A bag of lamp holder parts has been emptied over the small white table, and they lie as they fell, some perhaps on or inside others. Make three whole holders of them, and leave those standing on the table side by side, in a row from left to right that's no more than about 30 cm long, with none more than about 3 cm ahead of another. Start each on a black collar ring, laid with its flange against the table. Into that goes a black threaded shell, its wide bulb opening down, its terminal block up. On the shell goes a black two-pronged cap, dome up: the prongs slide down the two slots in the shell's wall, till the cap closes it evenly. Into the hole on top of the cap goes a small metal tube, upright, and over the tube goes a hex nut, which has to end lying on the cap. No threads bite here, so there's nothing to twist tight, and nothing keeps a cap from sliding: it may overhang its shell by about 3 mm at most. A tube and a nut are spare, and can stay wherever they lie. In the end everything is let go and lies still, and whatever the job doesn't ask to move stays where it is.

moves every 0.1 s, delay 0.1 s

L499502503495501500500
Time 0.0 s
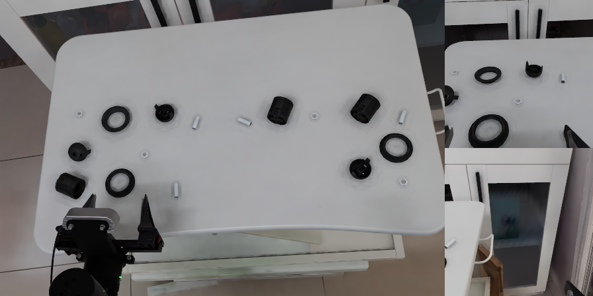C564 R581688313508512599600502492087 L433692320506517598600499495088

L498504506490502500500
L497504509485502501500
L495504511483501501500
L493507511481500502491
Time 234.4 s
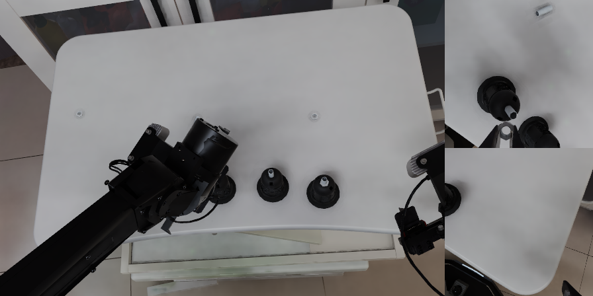C564 R551687312477582553591500540084 L468689327501589545558463572011

L505498498501493497490
L505498498501492496490
L503498499501494498490
L500498500501497499490
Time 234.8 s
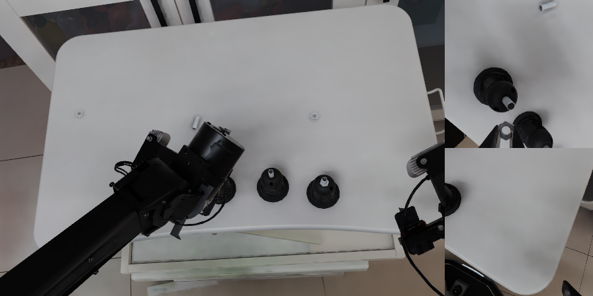C564 R551687312477582553591500540084 L471688325502589545550460577011

L498498501
L498498501
L499498501
L499498501
L498498501
L499499501
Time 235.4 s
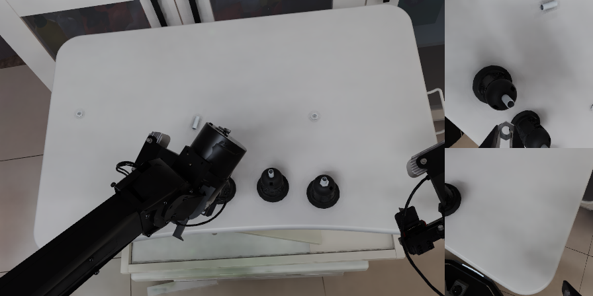C564 R551687312477582553591500540084 L471688325502589545550460577011

hold
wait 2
L501501502
L502503504
L502505506
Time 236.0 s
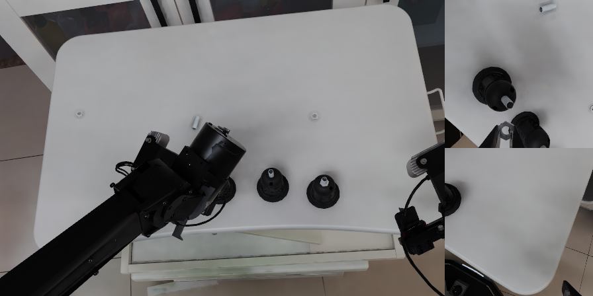C564 R551687312477582553591500540084 L471688326501589546549460577011

L501507506
L500506505
L501507503
L501509503500501500490
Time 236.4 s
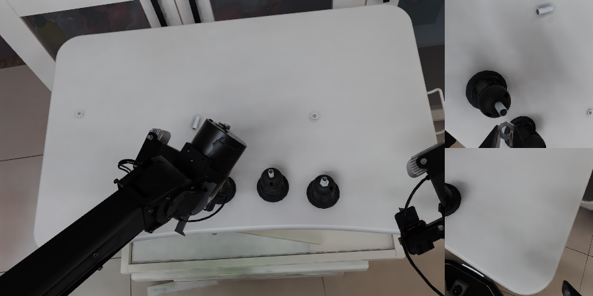C564 R551687312477582553591500540084 L471689328501588547549459577011

L501508502
L501508502
L501509502
L500509501
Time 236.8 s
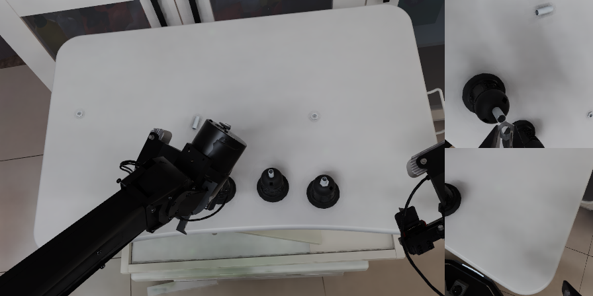C564 R551687312477582553591500540084 L471691329501588547548458577011

L501508500
L501507499
L501507498
L501507498
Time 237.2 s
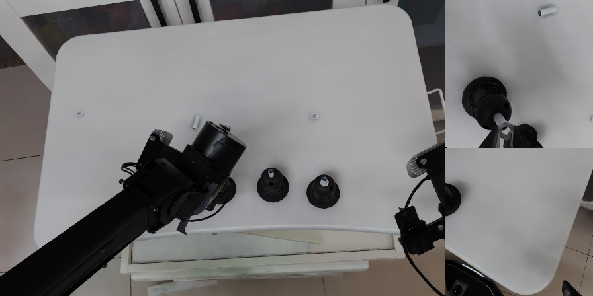C564 R551687312477582553591500540084 L471693329501588547548458577011

L501505499
L501504499
L502504499
L502504499
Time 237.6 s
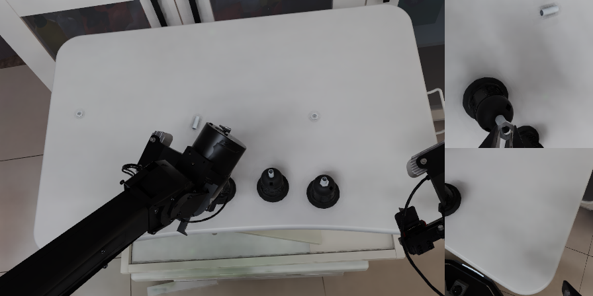C564 R551687312477582553591500540084 L471694329501588547548458577011

L502503499499501501490
L502503499499502501490
L502502500499509505490
L502501500499515508490
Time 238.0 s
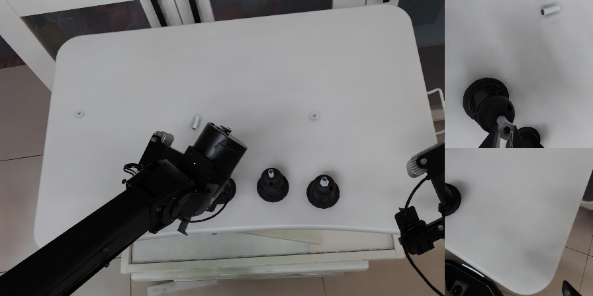C564 R551687312477582553591500540084 L471695329501588547552460575011

L502501500499519510490
L502501500500520511490
L502501500500521511490
L502501500500520512490
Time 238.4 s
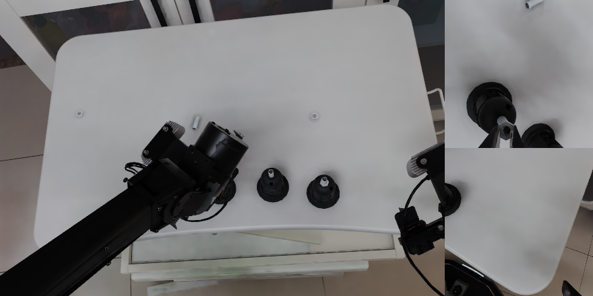C564 R551687312477582553591500540084 L471695329501588547570466563011

L501501499499520512490
L501501499499521512490
L500502499499521512490
L500502499499521512490
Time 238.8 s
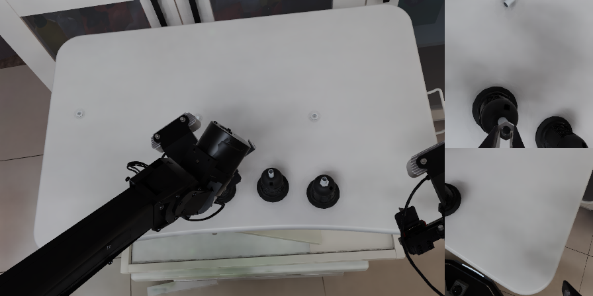C564 R551687312477582553591500540084 L472695330500588547589478540011

L501502499499521512490
L501502499499521511490
L501502499500521511490
L501502499500520511490
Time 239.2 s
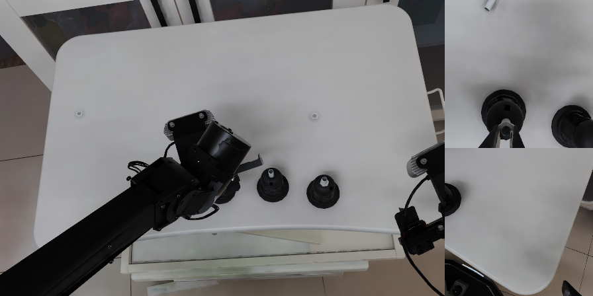C564 R551687312477582553591500540084 L472695330500588547598490520011

L500502499500517509490
L501502500500514508490
L501501500500509504490
L501500500500504502490
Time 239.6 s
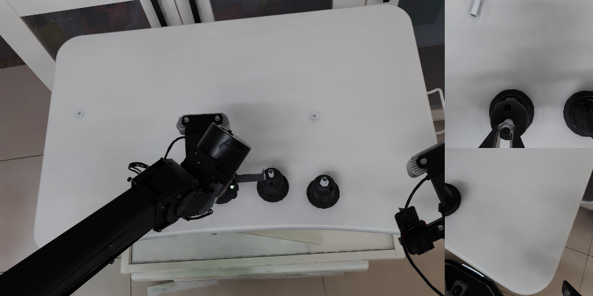C564 R551687312477582553591500540084 L471696329500588547600501499011

hold
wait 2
L501502500
L501504501
L501506500
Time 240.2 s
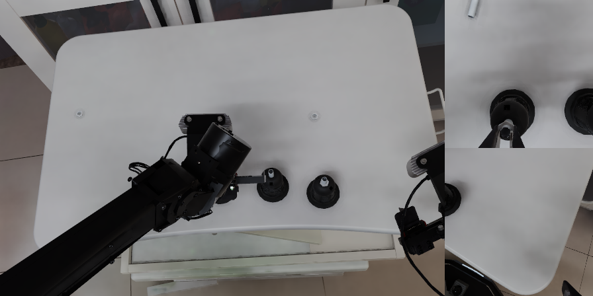C564 R551687312477582553591500540084 L471697329500588547600501498011

L500506500
L500504500
hold
L500501500500500500514
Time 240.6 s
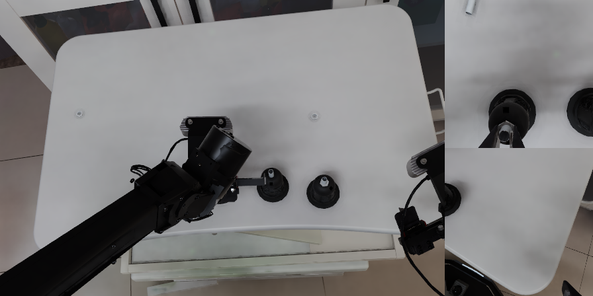C564 R551687312477582553591500540084 L471698329500588547600502498011

L500501499500500500514
L499495498499500500511
L499490498
L508483505500502500500
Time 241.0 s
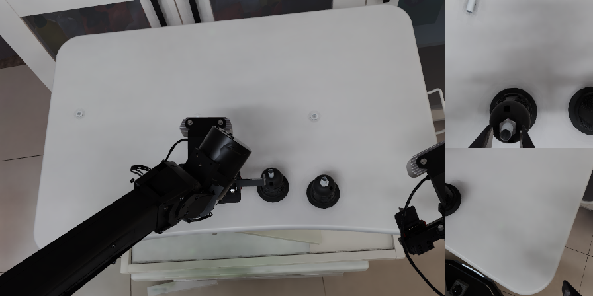C564 R551687312477582553591500540084 L471698329499589546600502498024

L517479513501504499500
L526487519501506499500
L529497520500506500500
L532502521500506500500
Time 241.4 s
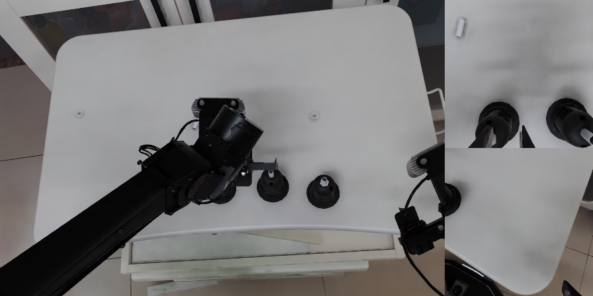C564 R551687312477582553591500540084 L478692334502588547600502493024

L533502523500507499500
L533502524500507499500
L525502518500506499500
L525502517501507499500
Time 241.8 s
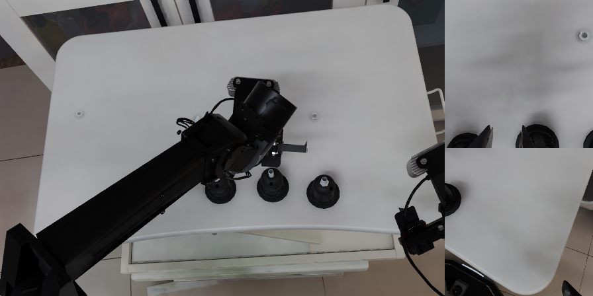C564 R551687312477582553591500540084 L489694342505589546599502485024

L528503520501508499500
L530505522501509499500
L528505520500509499500
L525504517500509499500
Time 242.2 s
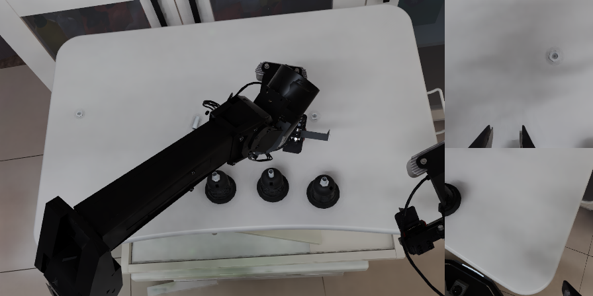C564 R551687312477582553591500540084 L499696349510589545597502476024

L523504516501510499500
L519505514501510500500
L518505513501509499500
L516505512501509499500
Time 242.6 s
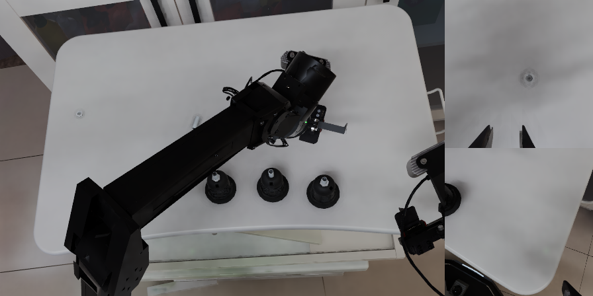C564 R551687312477582553591500540084 L507699354515589544594502465024

L514504511501508499500
L510502508501506499500
L507502506501505499500
L507502506501505499500
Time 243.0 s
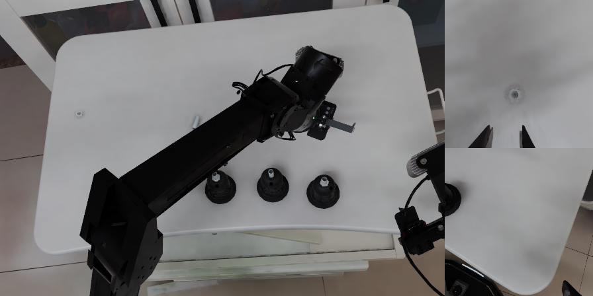C564 R551687312477582553591500540084 L511702357519589543590502456024

L507502506500506499500
L506500505500504498500
L504501503500504499500
L503503504501504499500
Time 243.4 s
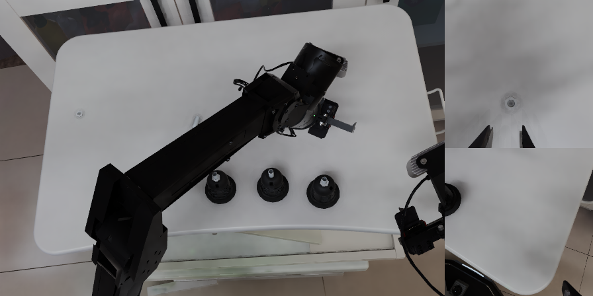C564 R551687312477582553591500540084 L513703359521589541588501452024

L503505504501505499500
L503503503500503499500
L502501501
L502499500
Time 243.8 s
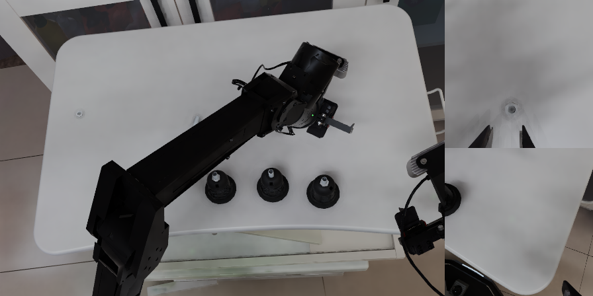C564 R551687312477582553591500540084 L513705360522589540586502449024

L502497501
L502497500
L502498500
hold
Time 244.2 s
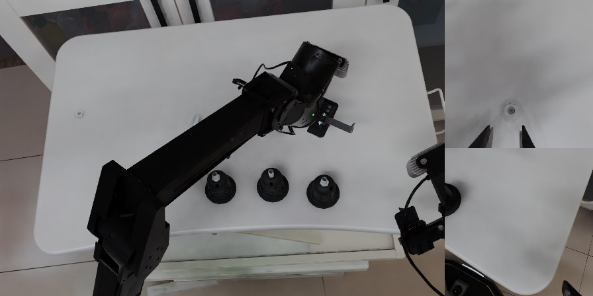C564 R551687312477582553591500540084 L513705360523589540586501448024

hold
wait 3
L500503501501497500506
L501506502501494500506
L501508503501492500500
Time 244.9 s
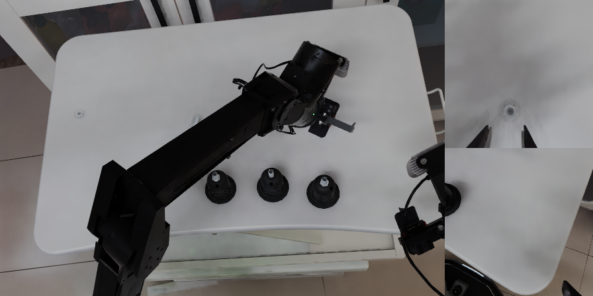C564 R551687312477582553591500540084 L514705360523588541587501450029

L500507502500494500500
L500506503500495500500
L501506503501495500500
L501507503501495500500
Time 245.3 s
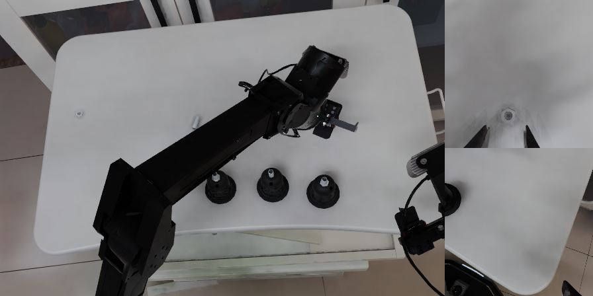C564 R551687312477582553591500540084 L514708361520589542590501455029

L501505503501496500500
L501506503
L500507503
L501507503501500500500
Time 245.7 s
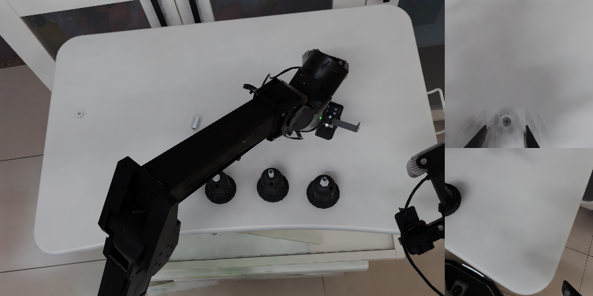C564 R551687312477582553591500540084 L514710361519589542591501458029

L501505503
L500506502
L499506501
L499504501
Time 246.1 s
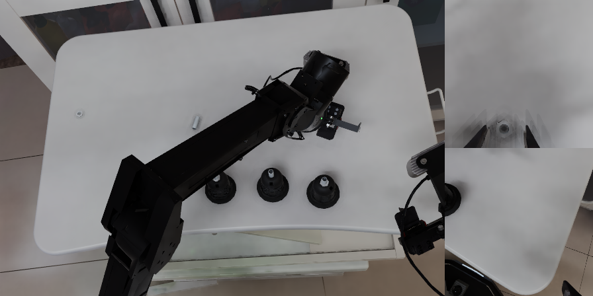C564 R551687312477582553591500540084 L515711362519588543591501458029

L498503500
L498502500500500500495
L499502500500500500495
L499501501500500500490
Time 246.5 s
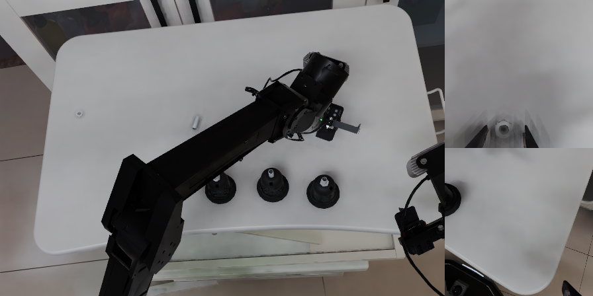C564 R551687312477582553591500540084 L515712361519588543591501458026

L499501501500499500493
hold
hold
hold
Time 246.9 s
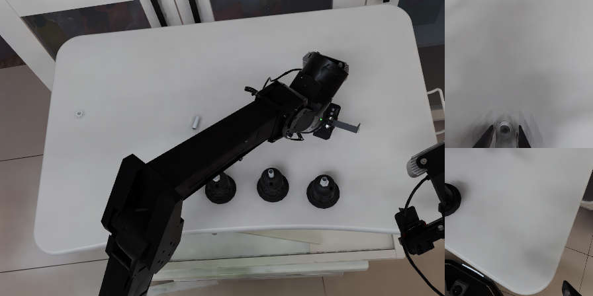C564 R551687312477582553591500540084 L515712362519588543591501458019

hold
L500500500500500500482
L500500500500500501482
L500500500500500500490
L499500500500500500490
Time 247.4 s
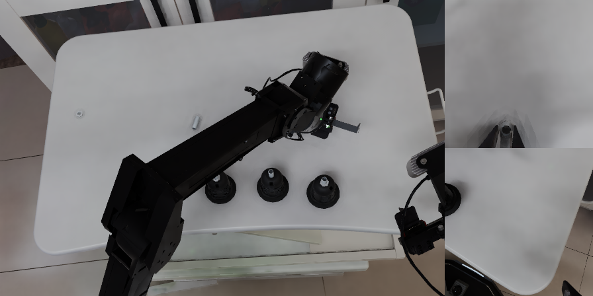C564 R551687312477582553591500540084 L515712362519588543591501458011

L500500500500500500490
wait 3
L498495498500502502490
L497490497500503503490
L492479488501507506490
L490467481503511508490
L487462472504514508490
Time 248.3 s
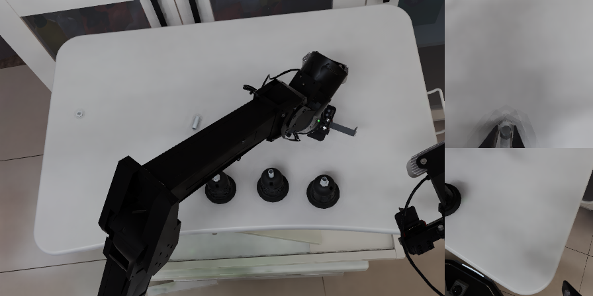C564 R551687312477582553591500540084 L512709359516589542588505453011

L485467466504514508490
L482476466503513509490
L484480468503513509490
L485483471503513508490
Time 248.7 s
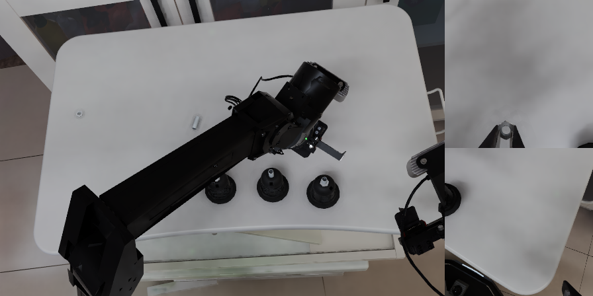C564 R551687312477582553591500540084 L507698348515589543578516440011

L486484472503513508490
L487486475503513509490
L488488477503514509490
L489491479503514509490
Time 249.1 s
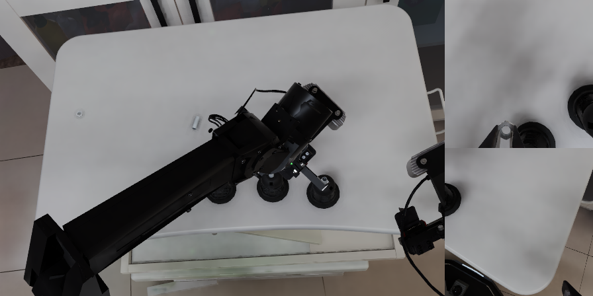C564 R551687312477582553591500540084 L501692337513589544564526428011

L490491481503513508490
L494494488502508505490
L494495490502508506490
L494496490502509506490
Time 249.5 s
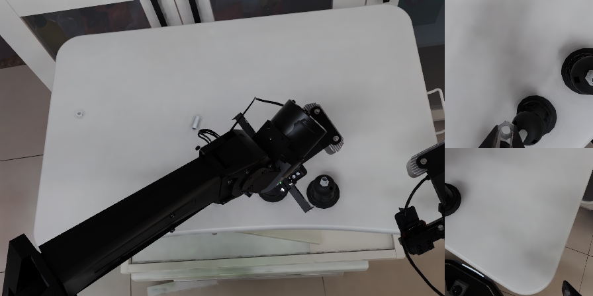C564 R551687312477582553591500540084 L498690332512589545553532422011

L495495490502509505490
L496495492502508505490
L496496492502508505490
L496497492502508505490
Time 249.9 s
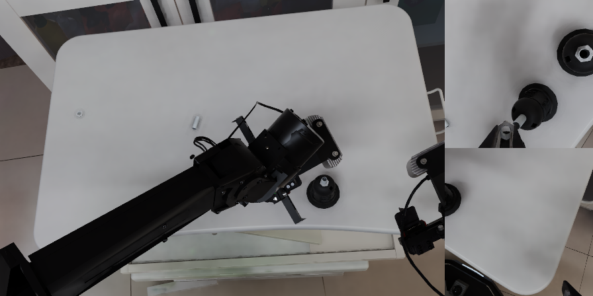C564 R551687312477582553591500540084 L496689329511588545543537418011

L497497494502506504490
L498498494502506504490
L497498493501507504490
L497498493501507504490
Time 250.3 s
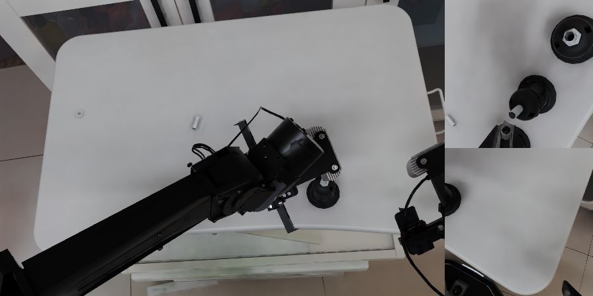C564 R551687312477582553591500540084 L495689326510588546534541415011

L498498495501505503490
L499499497
hold
L500498499
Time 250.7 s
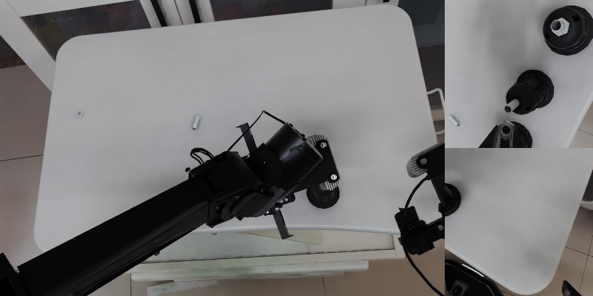C564 R551687312477582553591500540084 L494689325509588546528542414011

L500498499
L500498499
hold
hold
hold
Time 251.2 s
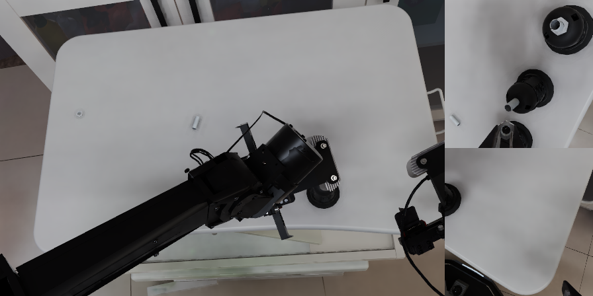C564 R551687312477582553591500540084 L494688325510588547528543414011

L501501502
L501503504
L501505505
L502507506
L502507505
L502508505
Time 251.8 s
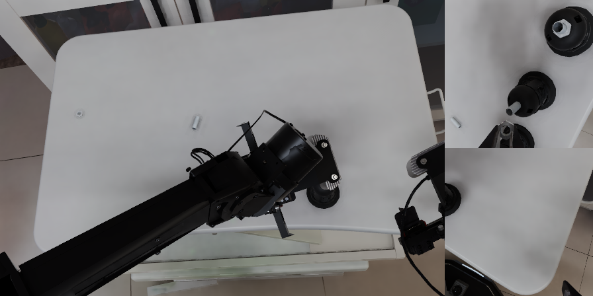C564 R551687312477582553591500540084 L495689326510588547527543414011

L501508505
L501508504
L502508503
L502509503
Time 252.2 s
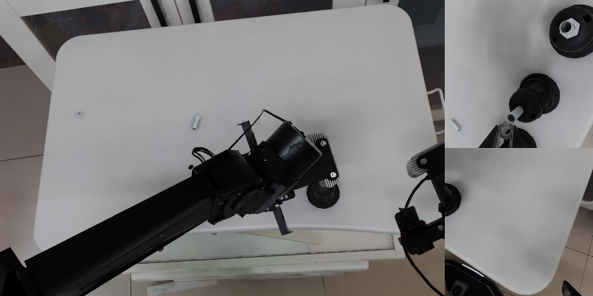C564 R551687312477582553591500540084 L495691328509588547528543414011

L502508502
L502507501
L502507501
L501507500
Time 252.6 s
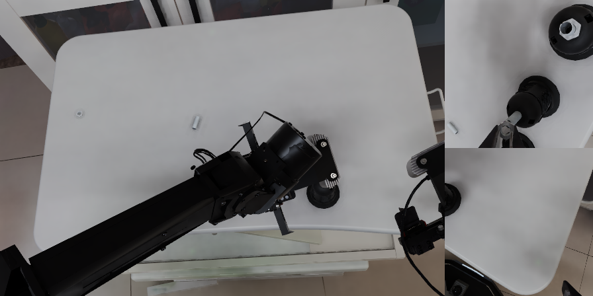C564 R551687312477582553591500540084 L495693328509588547527543414011

L501506500
L501505500
L502504501
L502503501
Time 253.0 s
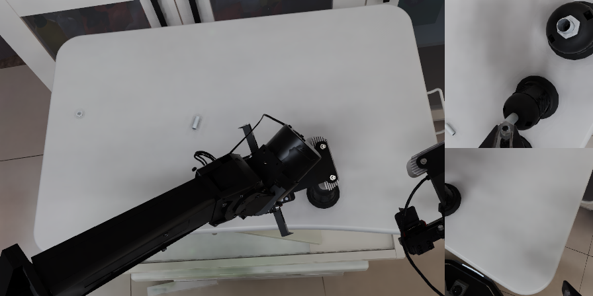C564 R551687312477582553591500540084 L495694328509588547527543414011

L501503501
L501503501499499499490
L501503501
L500502501499492495490
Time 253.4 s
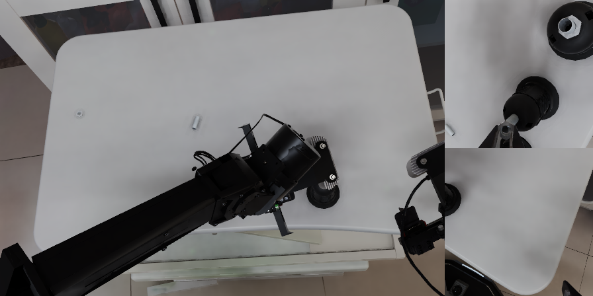C564 R551687312477582553591500540084 L495695328509588547527543414011

L500500501498485491490
L499501501497481489490
L498501500497480489490
L499501499497480489490
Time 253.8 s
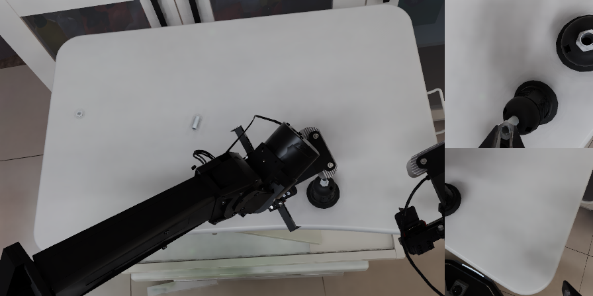C564 R551687312477582553591500540084 L495695329510588547548537421011

L499501499497480489490
L499501499497479489490
L499501499497479488490
L498501499497479489490
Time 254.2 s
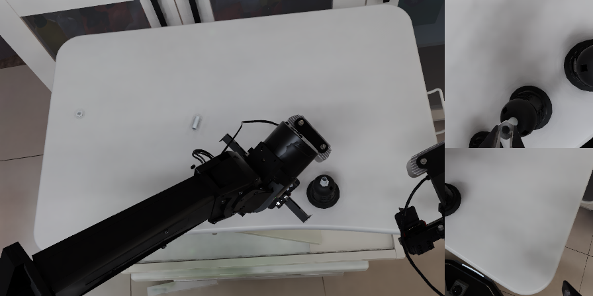C564 R551687312477582553591500540084 L495695329510588547568529432011

L499501499497479489490
L499502499497479488490
L499502499497479489490
L499502500497479489490
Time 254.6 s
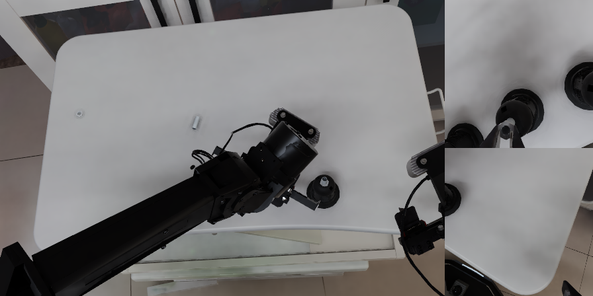C564 R551687312477582553591500540084 L495695329510588547586516451011

L499502500497479489490
L499503499497482491490
L499503499498485493490
L499503500499491496490
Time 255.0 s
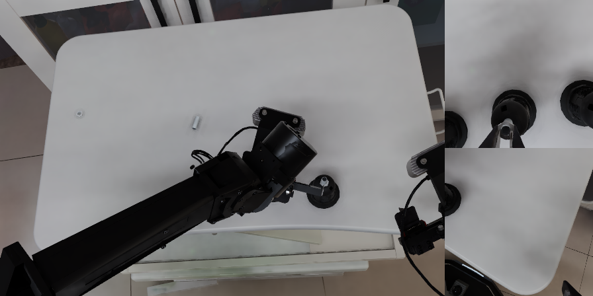C564 R551687312477582553591500540084 L495695329510588546596504471011

L499502500499496498490
hold
hold
hold
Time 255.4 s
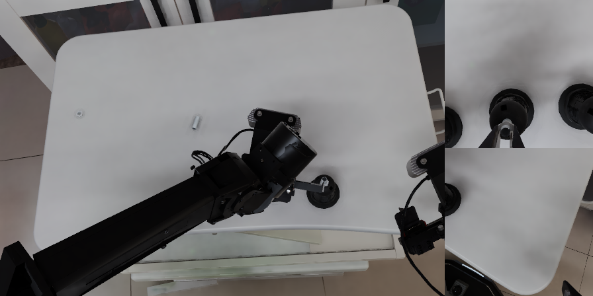C564 R551687312477582553591500540084 L495696329510588546597501476011

L499502501
L500504501
L500506500
L500506499
L500503499
